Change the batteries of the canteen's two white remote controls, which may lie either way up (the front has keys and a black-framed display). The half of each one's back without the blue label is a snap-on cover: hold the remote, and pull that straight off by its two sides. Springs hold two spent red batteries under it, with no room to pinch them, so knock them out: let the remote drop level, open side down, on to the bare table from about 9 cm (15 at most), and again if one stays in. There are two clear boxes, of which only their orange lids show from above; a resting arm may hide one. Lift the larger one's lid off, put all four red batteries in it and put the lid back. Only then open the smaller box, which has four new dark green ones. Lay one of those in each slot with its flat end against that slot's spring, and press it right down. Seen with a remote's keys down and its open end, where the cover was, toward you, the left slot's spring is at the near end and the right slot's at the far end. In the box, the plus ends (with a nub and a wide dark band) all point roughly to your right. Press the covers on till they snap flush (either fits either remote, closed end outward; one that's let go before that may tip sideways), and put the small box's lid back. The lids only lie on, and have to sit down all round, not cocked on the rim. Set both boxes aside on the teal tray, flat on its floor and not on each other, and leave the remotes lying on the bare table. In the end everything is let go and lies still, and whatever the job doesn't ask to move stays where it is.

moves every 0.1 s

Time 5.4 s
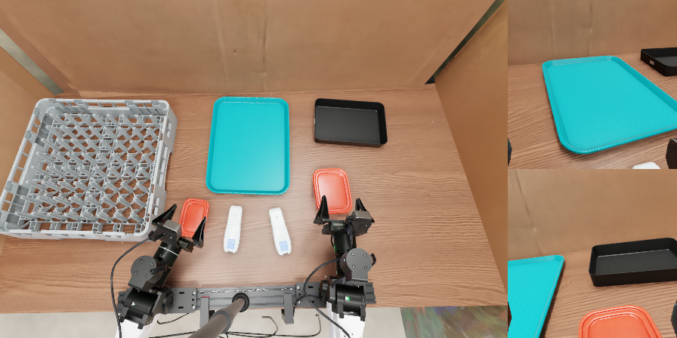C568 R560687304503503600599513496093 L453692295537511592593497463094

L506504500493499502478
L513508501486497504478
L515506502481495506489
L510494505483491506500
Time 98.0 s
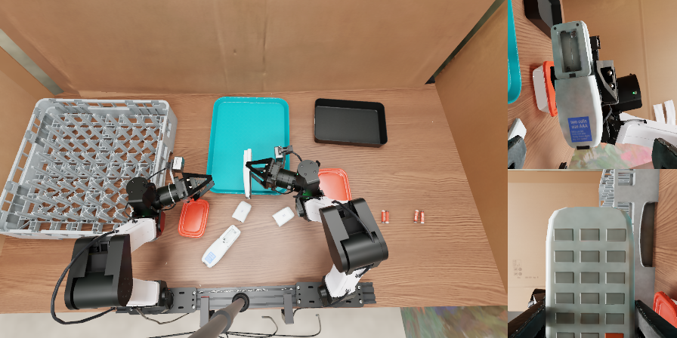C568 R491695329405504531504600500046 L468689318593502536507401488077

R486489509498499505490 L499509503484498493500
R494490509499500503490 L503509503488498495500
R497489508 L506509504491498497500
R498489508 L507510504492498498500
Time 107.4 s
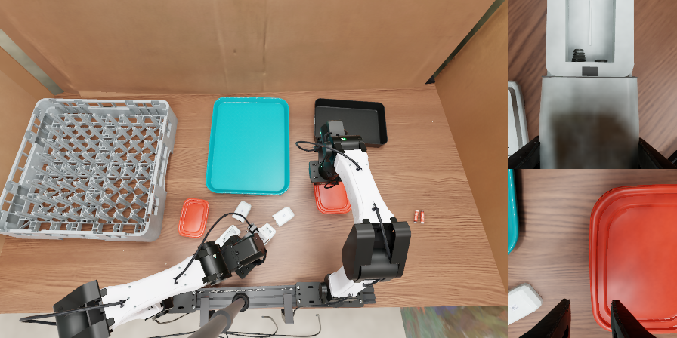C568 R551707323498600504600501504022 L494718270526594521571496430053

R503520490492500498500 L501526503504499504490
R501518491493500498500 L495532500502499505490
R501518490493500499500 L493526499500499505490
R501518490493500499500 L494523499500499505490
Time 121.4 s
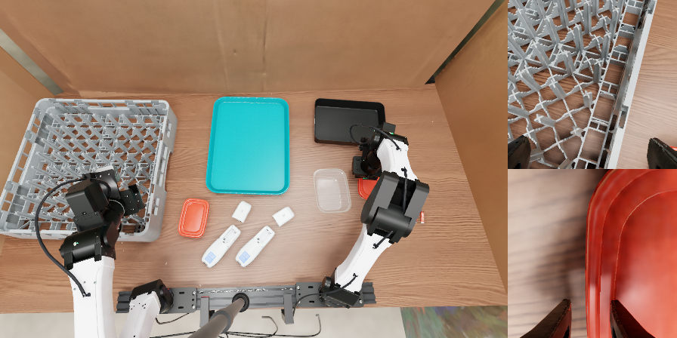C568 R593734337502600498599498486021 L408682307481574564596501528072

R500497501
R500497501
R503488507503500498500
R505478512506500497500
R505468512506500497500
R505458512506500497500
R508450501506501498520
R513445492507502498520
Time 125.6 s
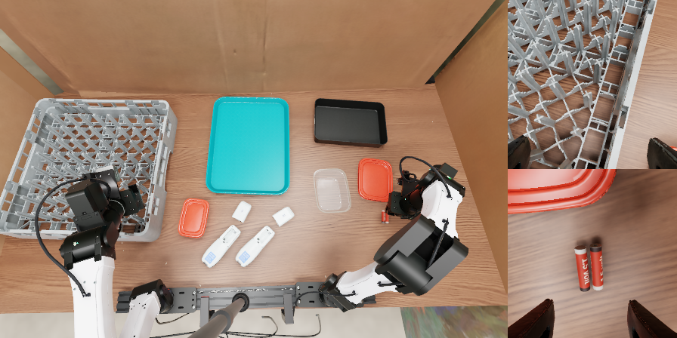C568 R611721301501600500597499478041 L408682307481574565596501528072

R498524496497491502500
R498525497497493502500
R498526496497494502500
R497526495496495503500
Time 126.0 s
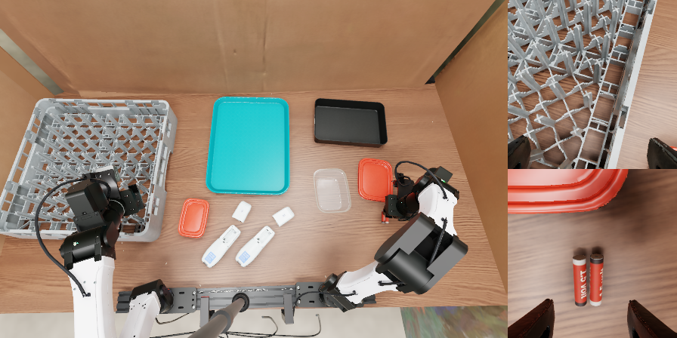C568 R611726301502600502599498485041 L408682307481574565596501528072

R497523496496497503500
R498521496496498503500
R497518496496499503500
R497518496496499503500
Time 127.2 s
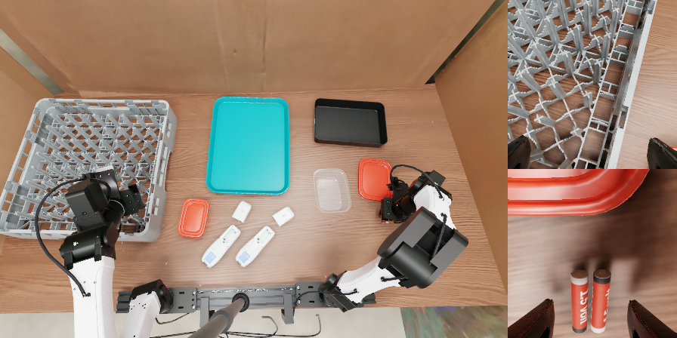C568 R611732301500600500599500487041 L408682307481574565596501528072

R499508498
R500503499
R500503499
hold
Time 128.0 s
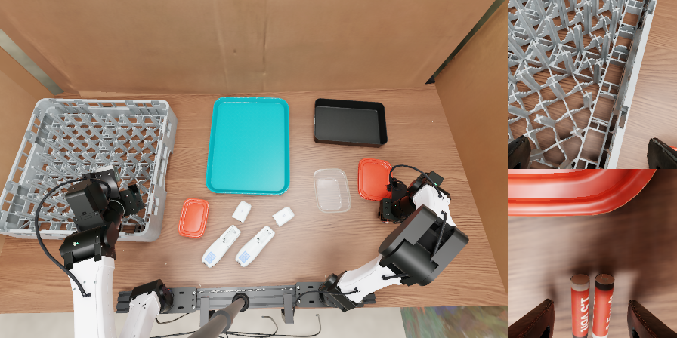C568 R611734300499600499599501487041 L408682307481574565596501528072

R500500499499500500460
R500500499499500500481
R500500500500500500481
R500500500500500500481
R504492505502500498490
R509484510504500496490
R509478510504500496490
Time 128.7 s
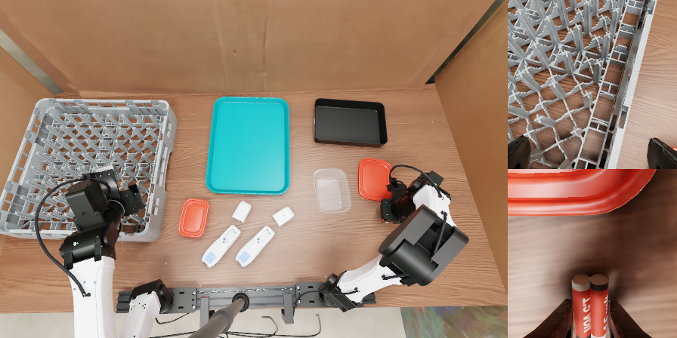C568 R611734300499600499599501487019 L408682307481574565596501528072

R509472510504500496490
R504457512504500496490
R500443515505500495490
R492442520507501494490
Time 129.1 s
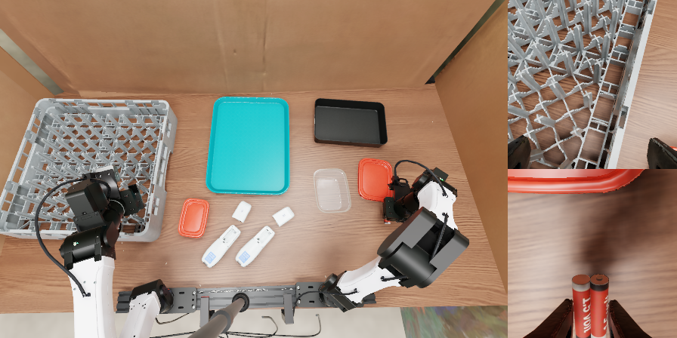C568 R609728299496600494599503487019 L408682307481574565596501528072

R482448526508502493490
R484464521507502495490
R479474519506504496490
R474478519505505497490
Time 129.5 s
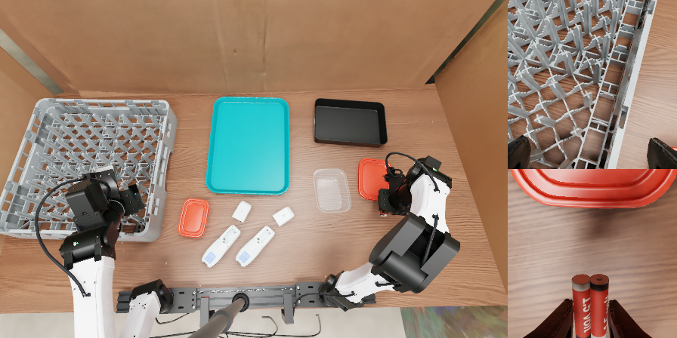C568 R602719304499600496599500488019 L408682307481574565596501528072

R468478519505504497490
R464481517505505497490
R462484515504506498490
R461487512503507499490
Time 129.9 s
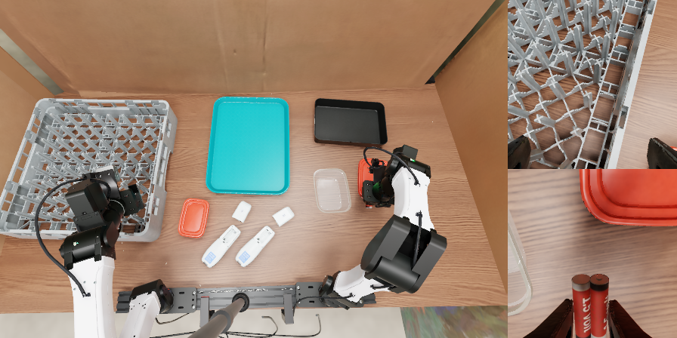C568 R590717309500600498599499488019 L408682307481574565596501528072

R460488512502507500490
R460488511503508500490
R462488511503507500490
R474488508504507500490
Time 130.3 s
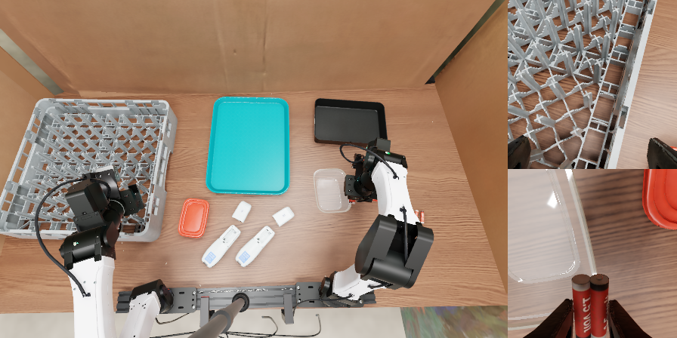C568 R577717313500600496599499485019 L408682307481574565596501528072

R478488506503506500490
R480488506504506500490
R479488507504504500490
R482488508504504500490
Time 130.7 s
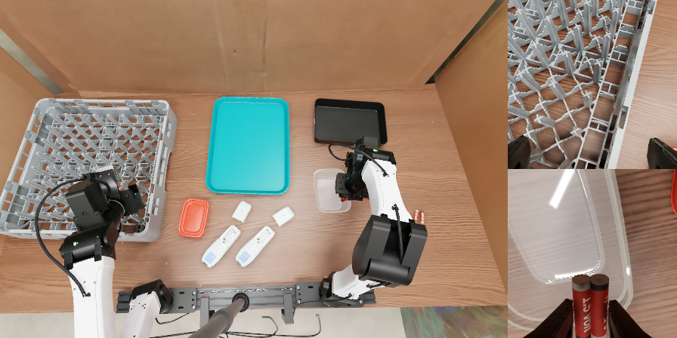C568 R571717314500600495598499482019 L408682307481574565596501528072

R485488507504504500490
R487488507504503500490
R488488507504503500490
R488488508504502500490
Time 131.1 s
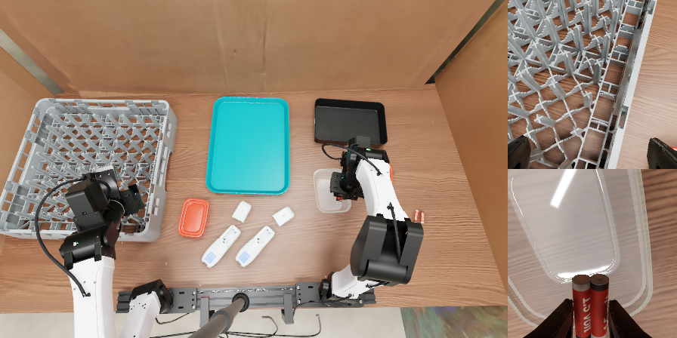C568 R568717314501600495598498481019 L408682307481574565596501528072

R489488509504502500490
R490488509505502500490
R493488509505502500490
R495488509505502500490
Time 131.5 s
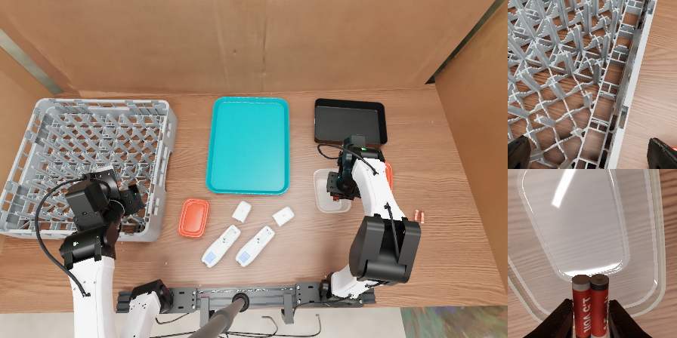C568 R566717314501600494598498480019 L408682307481574565596501528072

R497488508505502500490
R497488508505501501490
R497488508505501501490
R497488508505501500490
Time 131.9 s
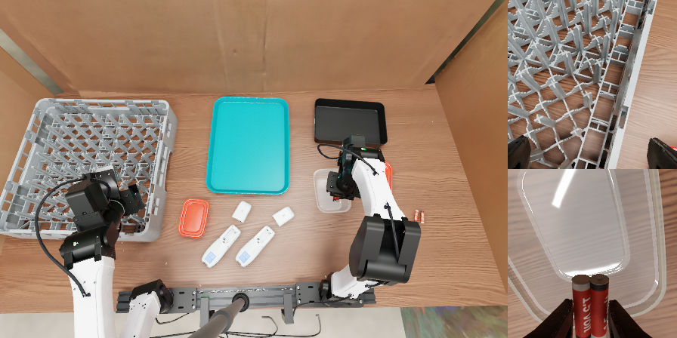C568 R566716314501600494598498479019 L408682307481574565596501528072

R497488508505501500490
R497489507504500500490
R498491504503500501490
R499495502
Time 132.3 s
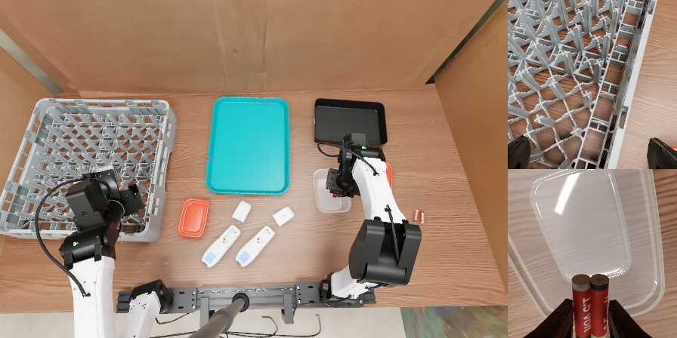C568 R565714316501600498598499479019 L408681307481574565596501528072

hold
hold
hold
hold
R501511500
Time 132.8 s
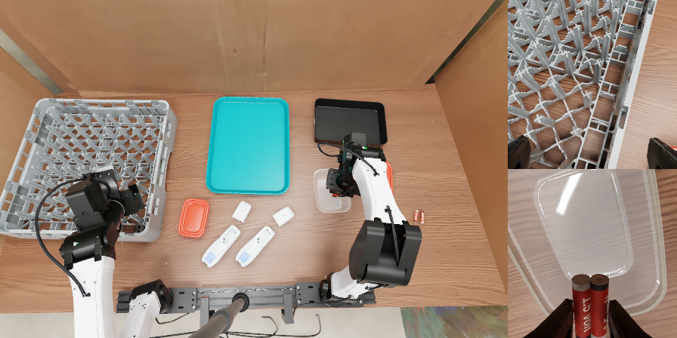C568 R565714316500600498598500479019 L408681307481574565596501528072

R501523499
R501522497
R500529489495500500490
R500532490495500500490
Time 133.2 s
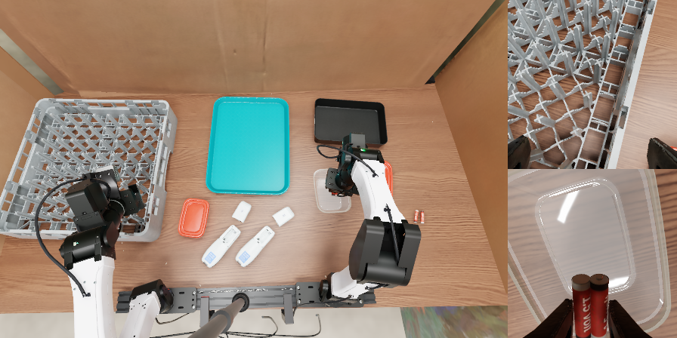C568 R565716319500600503598500479019 L408681307481574565596501528072

R499535488494500500490
R499530486493500500490
R499529486493500500490
R500528488493500500490
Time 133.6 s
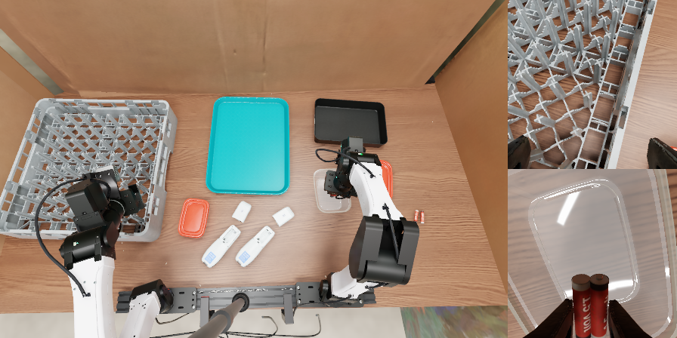C568 R565720319500600504598500479019 L408681307481574565596501528072

R499529488493500500490
R499529487493500500490
R499528487493500500490
R499528487493500500490
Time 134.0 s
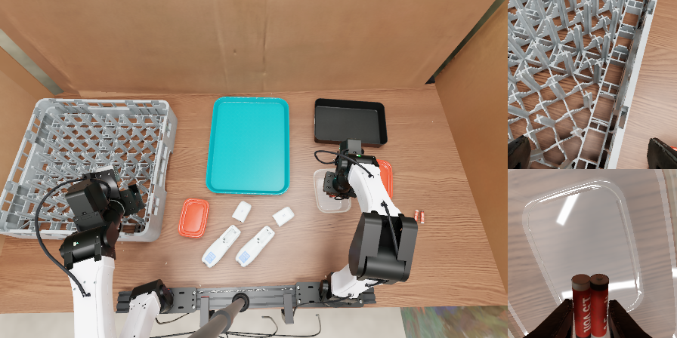C568 R565724319500600504598501479019 L408681307481574565596501528072

R499528487493500500490
R499525486492500500490
R499521486493500500490
R499519486493500500490
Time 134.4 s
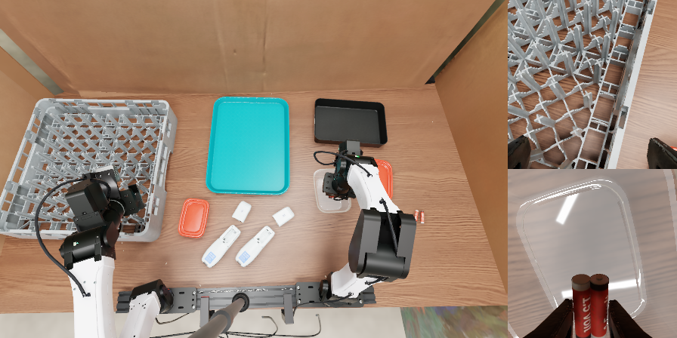C568 R565726319500600504598501479019 L408681307481574565596501528072

R499518486493500500490
R499518487494500500490
R499518487494500500490
R500515489494500500490
R500509494497500500490
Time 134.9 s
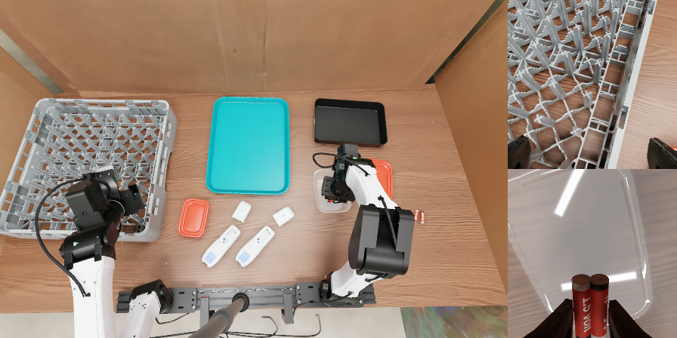C568 R565730316500600499598500479019 L408681307481574565596501528072

R500504497
hold
hold
hold
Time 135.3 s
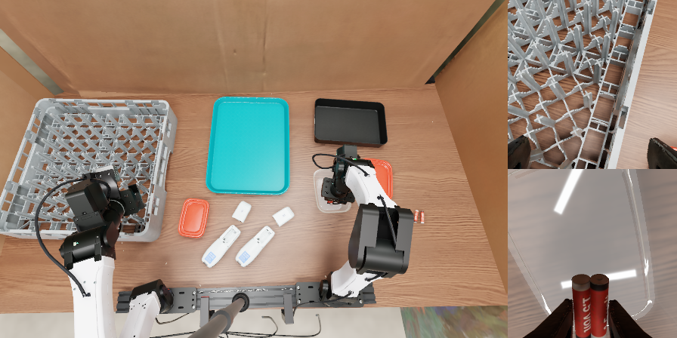C568 R565731315500600498598500479019 L408681307481574565596501528072

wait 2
R500499501500500500514
R500499501500500500514
R500499501500500500512
hold
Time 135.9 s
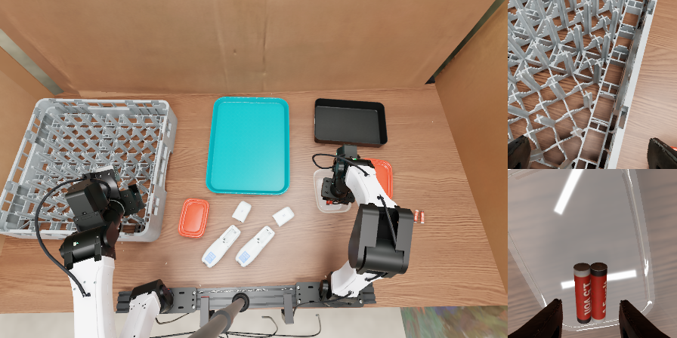C568 R565731315500600498598500479031 L408681307481574565596501528072

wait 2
R501491507503500499500
R502483514506500499500
R502470514506500499500
R502458513506500499500
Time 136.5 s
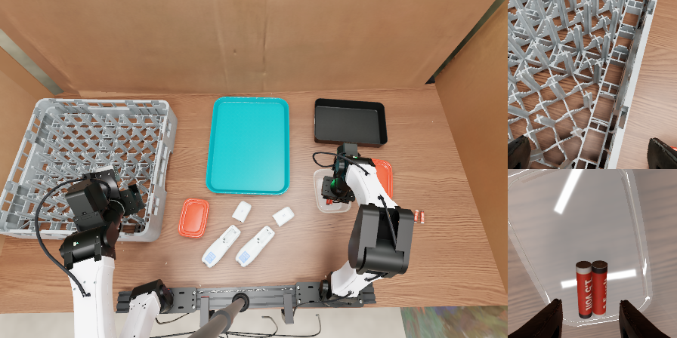C568 R565728316500600497598500479031 L408681307481574565596501528072

R502450511507500499500
R502448512508500499500
R517461507507500499521
R531476503506500499521
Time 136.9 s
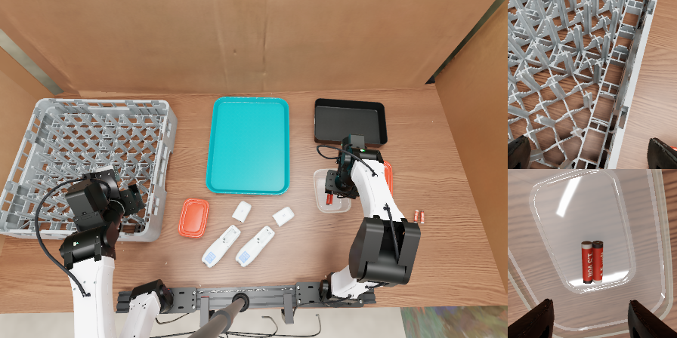C568 R565717317500600499598500479042 L408681307481574565596501528072

R542486497504499499511
R535488498503497499500
R535488498503495499500
R539489498503495499500
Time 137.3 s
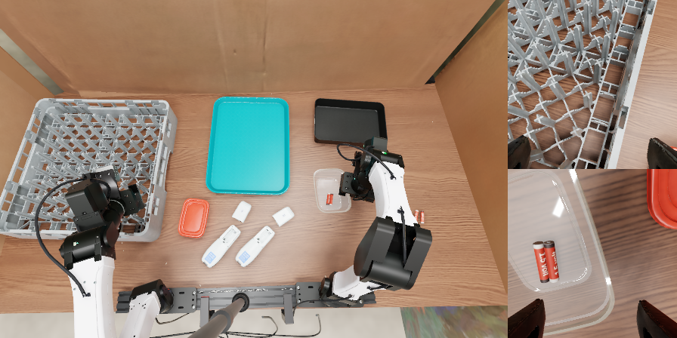C568 R578716314500600500597500477052 L408681307481574565596501528072

R545491496503495499500
R534493497502495500500
R533495497501494500500
R536497496501494500500
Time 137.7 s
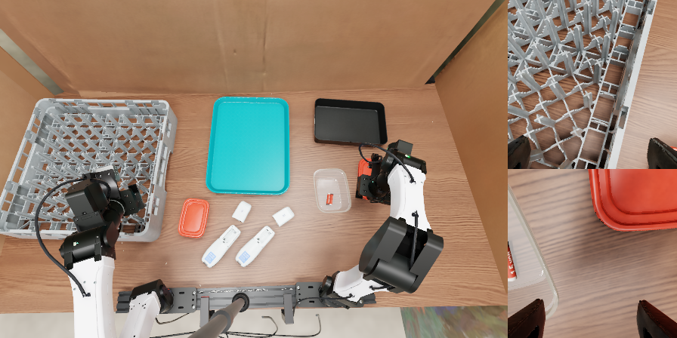C568 R590714312501600501597500478052 L408681307481574565596501528072

R543497494501494500500
R533497496501495500500
R533497496501494500500
R537497495500494500500
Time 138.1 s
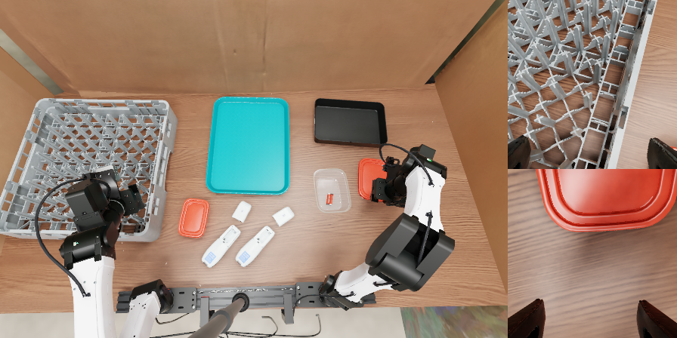C568 R599714310500600500598500479052 L408681307481574565596501528072

R544497493500495500500
R534498495501495500500
R534498495501495500500
R538497494501495500500
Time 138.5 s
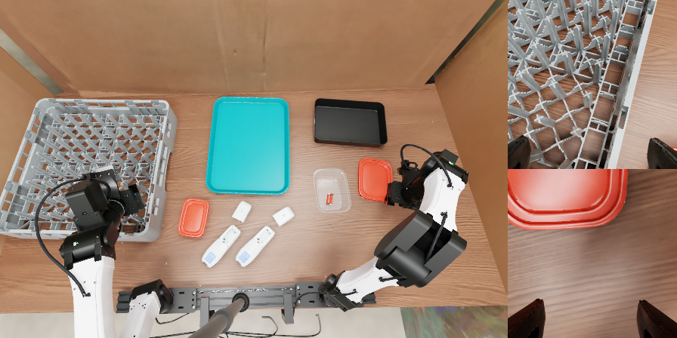C568 R610715307500600499598500481052 L408681307481574565596501528072

R545497493500495500500
R534498493500495500500
R534499494501495500500
R535499494500495500500
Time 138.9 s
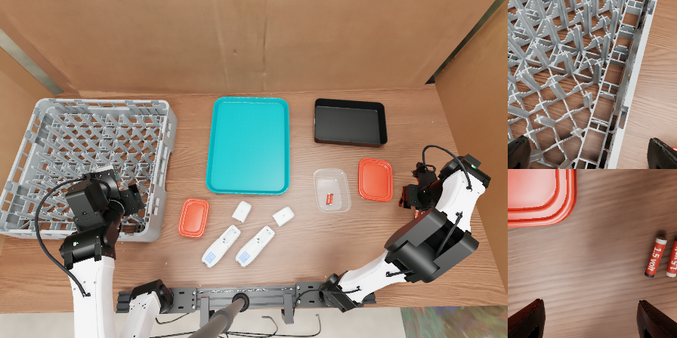C568 R623715305499600499598501483052 L408681307481574565596501528072

R538500494501496500500
R533501493500496500500
R526502494500496500500
R522503496500496499500
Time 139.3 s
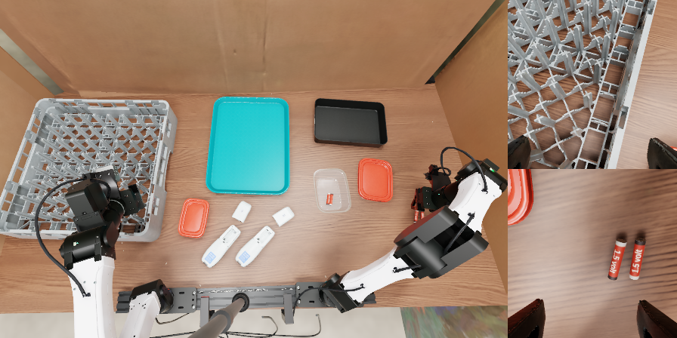C568 R632716303499600499599501484052 L408681307481574565596501528072

R519504496500497499500
R518504495
R517503495
R516502496
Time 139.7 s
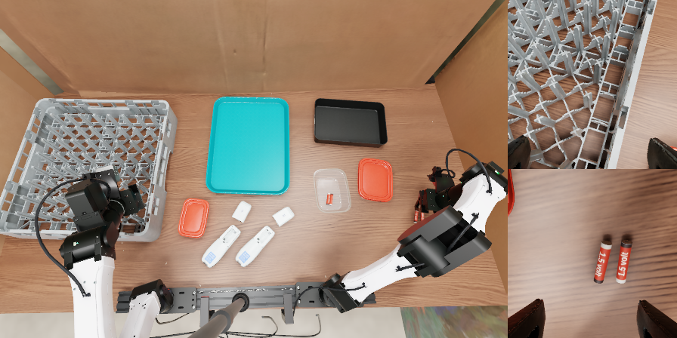C568 R636717303499600498599501485052 L408681307481574565596501528072

R516502496
R516503496
R514502496
R511501496
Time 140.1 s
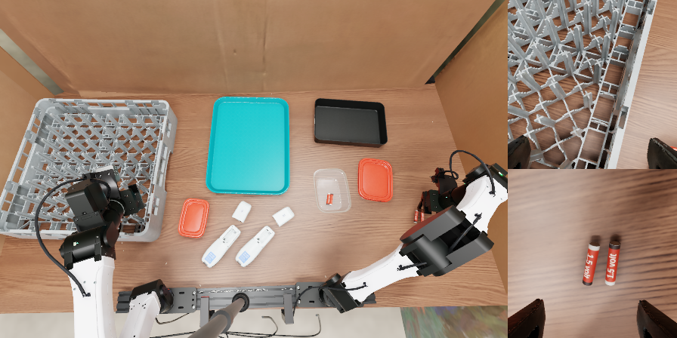C568 R638718302499600498599501485052 L408681307481574565596501528072

R509500497
R508499498
R508499498
R508499498
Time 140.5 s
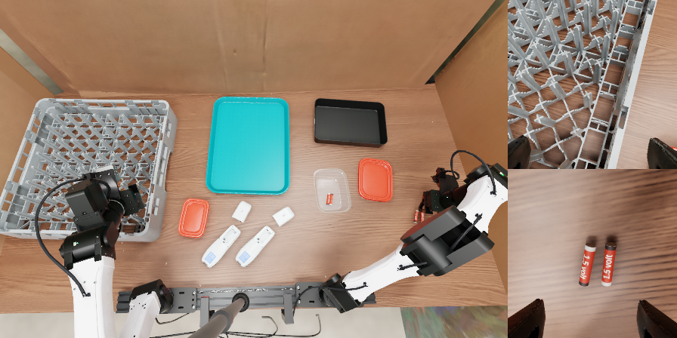C568 R639718302499600499599501486052 L408681307481574565596501528072

R505500497
R503501498
hold
hold
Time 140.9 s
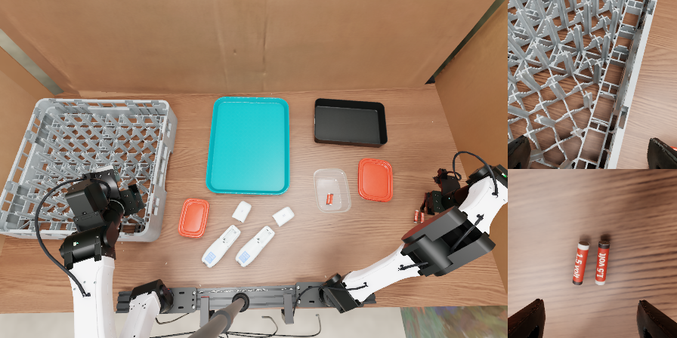C568 R640718302500600499599500486052 L408681307481574565596501528072

hold
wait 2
R499512498500504500500
R499522497500508500500
R496524495499509501500
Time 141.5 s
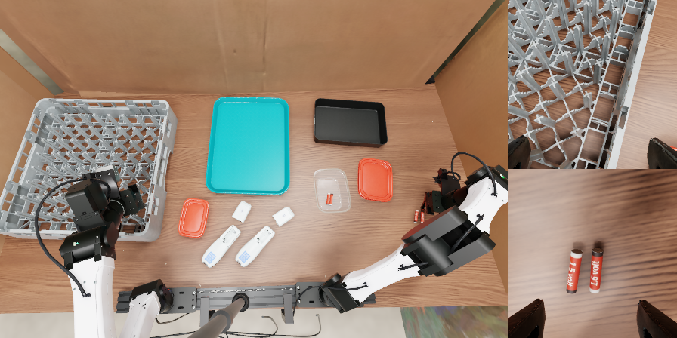C568 R641721302501600500599499484052 L408681307481574565596501528072

R492527492498510503500
R493526493499509503500
R493525493498509503500
R492523493498507503500
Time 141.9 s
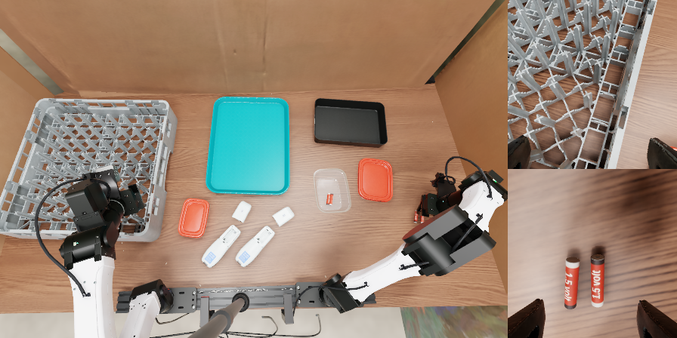C568 R641726301501600499598499478052 L408681307481574565596501528072

R492520495499505503500
R492518495499504503500
R493516495499504503500
R493516496499503502500
